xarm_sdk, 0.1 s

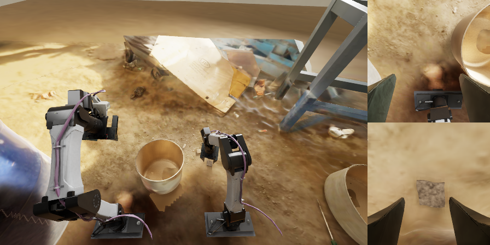R 350 -213 29, 13 -17 -98, -28 -95 13, 60. L 278 305 389, 49 0 -87, -1 -100 0, 87. Camera -104 -23 923, 66 -2 -75, -1 -100 2
right.set_servo_cartesian([350.1, -213.2, 29.5, 172.2, -9.7, -15.2])
right.set_gripper_position(587)
left.set_servo_cartesian([278.1, 305.2, 388.6, -179.9, -29.5, -0.5])
left.set_gripper_position(850)

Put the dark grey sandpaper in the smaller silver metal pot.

right.set_servo_cartesian([347.0, -210.0, 22.7, 173.0, -7.9, -14.3])
right.set_gripper_position(582)
left.set_servo_cartesian([278.1, 305.2, 388.7, -179.9, -29.5, -0.5])
